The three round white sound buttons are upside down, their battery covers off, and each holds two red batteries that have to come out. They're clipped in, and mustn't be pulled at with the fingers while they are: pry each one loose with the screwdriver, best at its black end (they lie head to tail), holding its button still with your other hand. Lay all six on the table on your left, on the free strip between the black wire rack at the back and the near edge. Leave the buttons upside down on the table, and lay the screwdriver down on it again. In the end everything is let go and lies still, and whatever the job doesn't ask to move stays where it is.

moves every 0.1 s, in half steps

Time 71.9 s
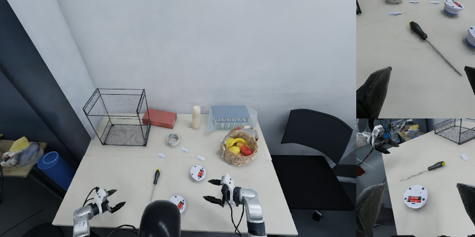C546 R527696331408524531536525590082e569698278 L429722335568541562571486431082e414708264

R524516503497498485500
R548532507496494470500
R565546511495492460500
R569548512495492458500
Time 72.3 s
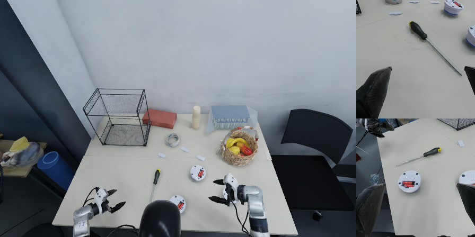C546 R535701332412539527537521591082e570693279 L429722335568541562571486431082e414708264

R571550512493492457500e506448512
R572552510493492457500e503452515
R572554508493492457494
R570554508493492459494
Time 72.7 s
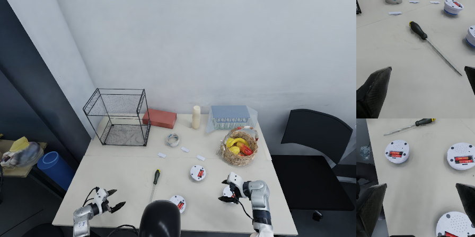C546 R547709334424561521536513592078e570685282 L429722335568541562571486431082e414708264

R574552507493492457495
R575558503489494457500
R576560501489494459500
R580560500487494456500
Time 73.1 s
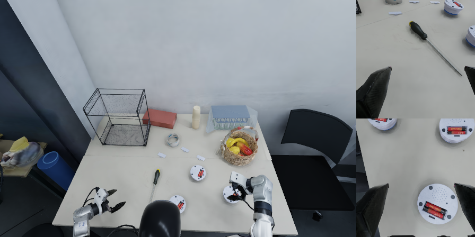C546 R559716337440579517533505594075e568679288 L429722335568541562571486431082e414708264

R584560499487496456500
R583564496486496456500
R581562496486496454495
R578552501492494455495
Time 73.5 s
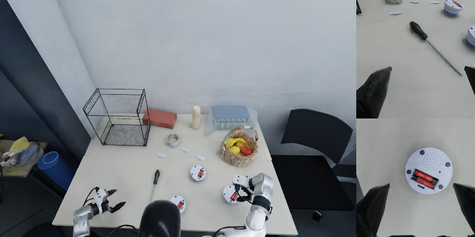C546 R571726338462592509529503596072e565680295 L429722335568541562571486431082e414708264

R565550503493494459495
R555548502494494462500
R541534501496496470500
R527524500498498481500
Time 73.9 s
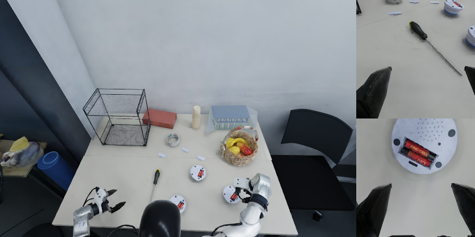C546 R579734339480598505526500597068e563683299 L429722335568541562571486431082e414708264

R515512499498500489500
R509506498
R505502497
R505500497
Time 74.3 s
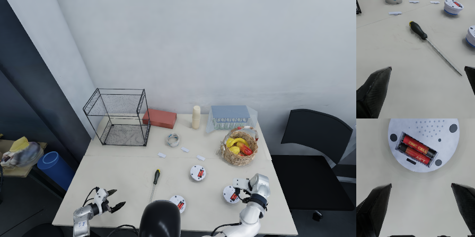C546 R580735339483598505525500597068e563684299 L429722335568541562571486431082e414708264

R507500497
R507498497
R506498499
hold
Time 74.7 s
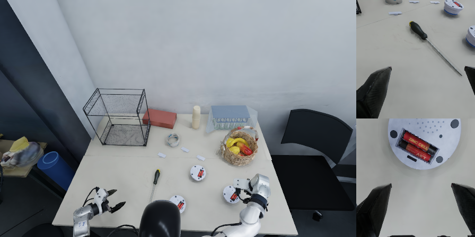C546 R581735338484599505526500596068e563684299 L429722335568541562571486431082e414708264

hold
hold
hold
R496520501
R494540501
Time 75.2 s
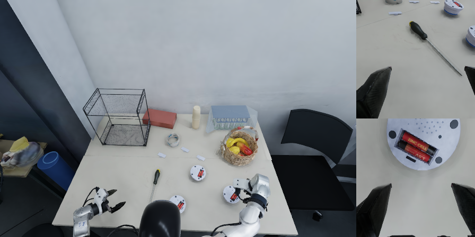C546 R581736339484599505526500597068e563684299 L429722335568541562571486431082e414708264

R491552502
R488550506
R488532506
R487518505
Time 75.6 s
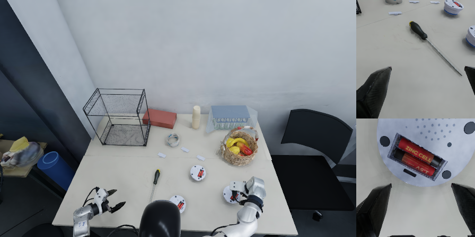C546 R578744340483599505526500597068e562688300 L429722335568541562571486431082e414708264

R481510504
R479508503
R470506495500506500500
R457504490500510500500
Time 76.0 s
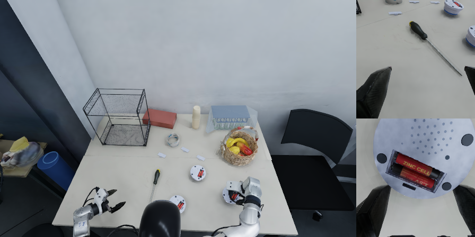C546 R575745340485599506527499596068e564686298 L429722335568541562571486431082e414708264

R448502486500514502500
R439502488499514504500
R442502487499516504500
R443500487500516502500
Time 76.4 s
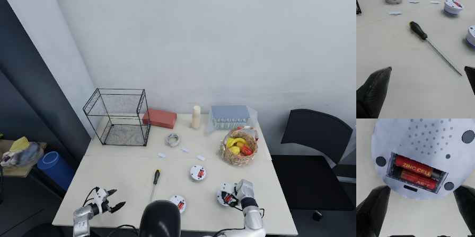C546 R566746337486599506535499594068e566683294 L429722335568541562571486431082e414708264

R443498487502516502500
R442498487502514502500
R443496489502514502500
R443496487502514502500
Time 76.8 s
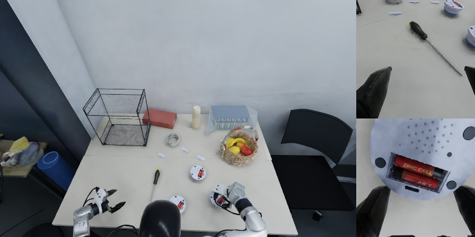C546 R557746335487599507543499590068e567681293 L429722335568541562571486431082e414708264

R455494492502510502500
R462492495
R486492497
R497490495
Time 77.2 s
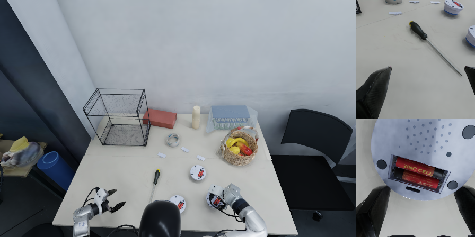C546 R553746333487599507546499589068e567681292 L429722335568541562571486431082e414708264

R507478495
R510468494
R507444495
R504424501
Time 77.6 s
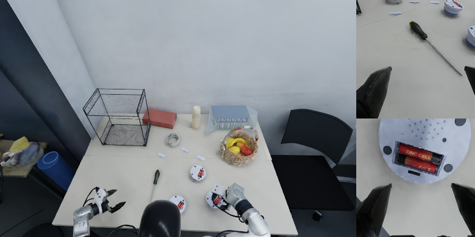C546 R555739332486599507547500588068e567678290 L429722335568541562571486431082e414708264

R500442502
R500472502
R498492502
R499494504
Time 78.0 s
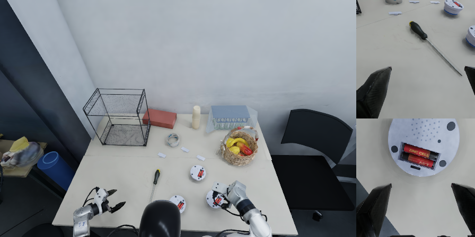C546 R555735331485599507546501589068e568676288 L429722335568541562571486431082e414708264

R501494504
R501494504
R502496502
hold
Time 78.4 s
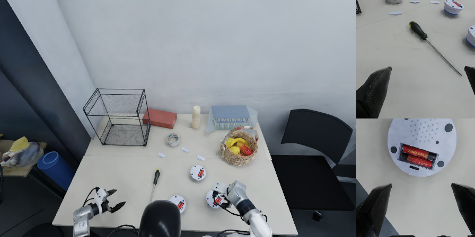C546 R555734332485599508546500589068e568676288 L429722335568541562571486431082e414708264

hold
hold
hold
R500526500
R500552502
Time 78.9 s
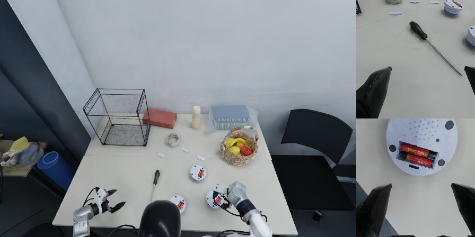C546 R555736331486599508546499589068e568676288 L429722335568541562571486431082e414708264

R491558504
R486550507
R482532508
R477520509
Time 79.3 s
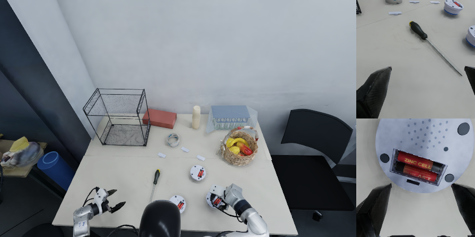C546 R553744333486599509545499589068e567680291 L429722335568541562571486431082e414708264

R480510508498508502500
R480506508498516502500
R482502506500524502500
R480500506499528504500
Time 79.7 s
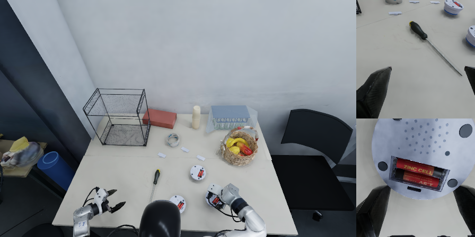C546 R551745334488599510554498584068e566682293 L429722335567541562571486431082e414708264

R480498506499528504500
R477500503499528504500
R479500503499528504500
R479500501499530504500
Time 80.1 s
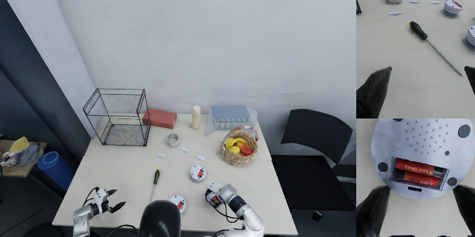C546 R548745335490599512568498573068e566684295 L429722335567541562571486431082e414708264

R487498495497520503500
R496496491497510503500
R503496486
R507496485
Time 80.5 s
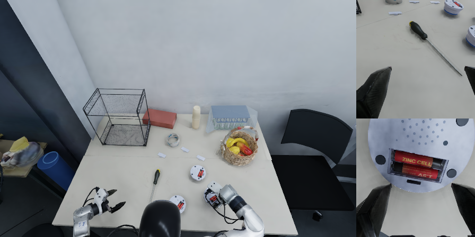C546 R549745334491599512573498568068e566684294 L429722335567541562571486431082e414708264

R501480488
R500464490
R498446489
R498436489
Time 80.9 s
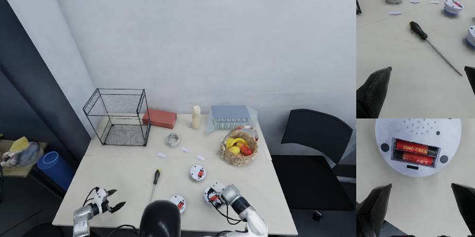C546 R551738332491599513573498568068e567680292 L429722335567541562571486431082e414708264

R495456493
R493482494
R495498497
hold
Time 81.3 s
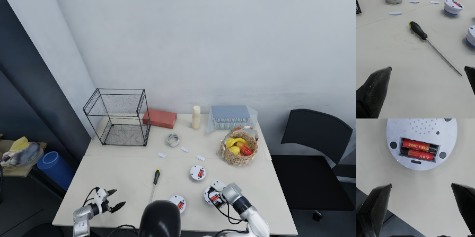C546 R550734331489599512573500568068e567678291 L429722335567541562571486431082e414708264

hold
hold
hold
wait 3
R489488520510510502500
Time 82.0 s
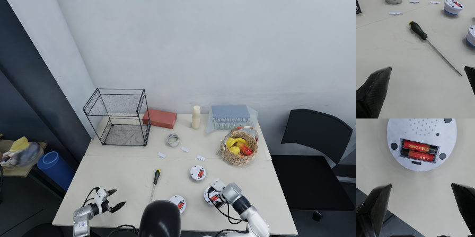C546 R550734332490599513573498568068e567678292 L429722335567541562571486431082e414708264

R479476538517522506500
R467480556521532509500
R465490562520536511500
R463496563520536511500e484526533
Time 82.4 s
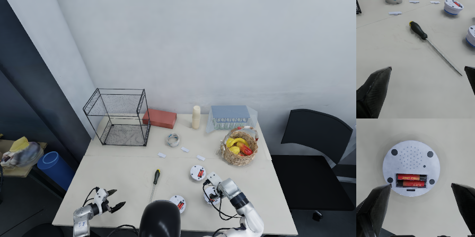C546 R544732342490596527583493555068e565683297 L429722335567541562571486431082e414708264

R467494564523536509500e484516527
R463496565522534511500
R457504564522534513500
R462500569522534511500
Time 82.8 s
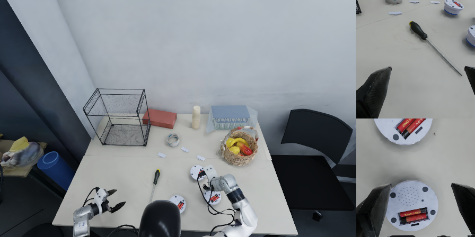C546 R538731354493590543593490536068e561687302 L429722335567541562571486431082e414708264

R464498570522536511500
R466496570523536509500
R466494570524536510500
R467494571524536510500e456544529
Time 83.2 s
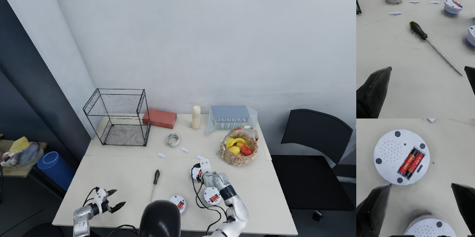C546 R530732366498583555599492515068e555693307 L429722335567541562571486431082e414708264

R465494572524534510500e448546529
R479502563525534506500
R496510552524534503500
R496510536518524502500
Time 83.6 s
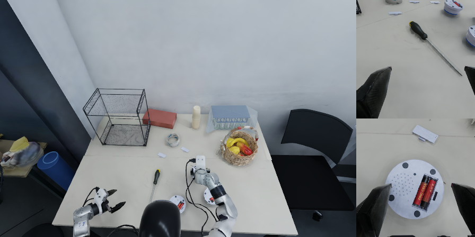C546 R525734376505576565600496497068e548700310 L429722335567541562571486431082e414708264

R498506526514516501500
R499502514508508500500
R497502505
R496500501
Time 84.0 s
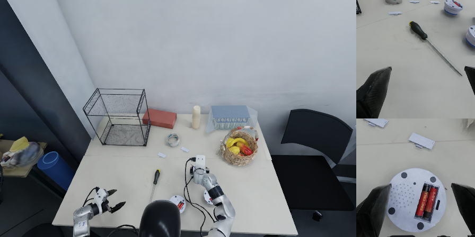C546 R525735378508573568600497491068e546701311 L429722335567541562571486431082e414708264

R496500501
R494500501
R494498501
R496498499
R496498499
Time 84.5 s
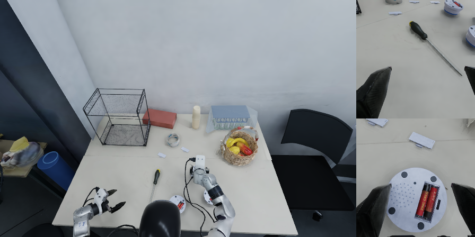C546 R525735378508573568600497491068e546701311 L429722335567541562571486431082e414708264

R496498501
hold
hold
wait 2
R499510520497496505500
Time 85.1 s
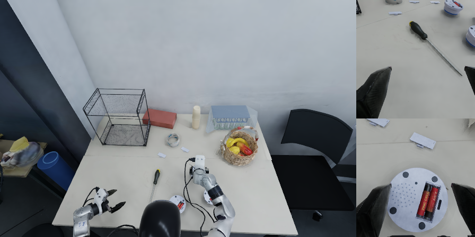C546 R524735379507573568600498492068e545701311 L429722335567541562571486431082e414708264

R498522543496494509500
R503532552495492511500
R506542546494494509500
R514542528495498503500
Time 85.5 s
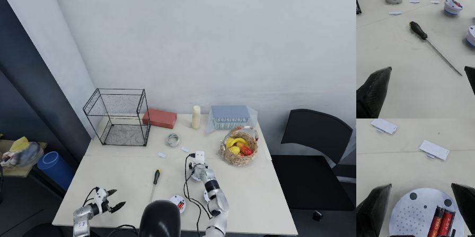C546 R523739387499574567600505497068e540697316 L429722335567541562571486431082e414708264

R513536515
R511522496
R505510487
R497502479500502500500
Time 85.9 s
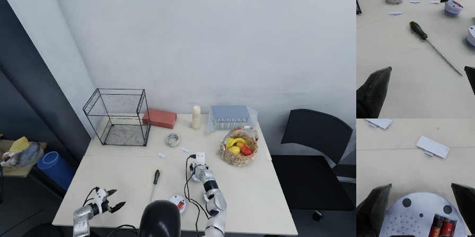C546 R524743387500574567600503496068e539698316 L429722335567541562571486431082e414708264

R496502472
R487502466497510503500
R482502463497514503500
R475500464499518504500
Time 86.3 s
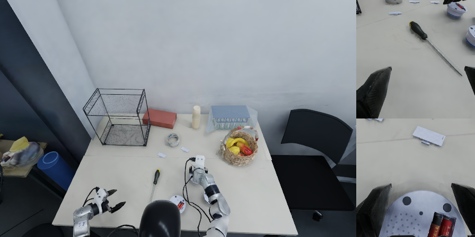C546 R523743382506574567599502488068e542703312 L429722335567541562571486431082e414708264

R474498463499518504500
R472500463499518504500
R474498463499518504500
R475498464499518504500
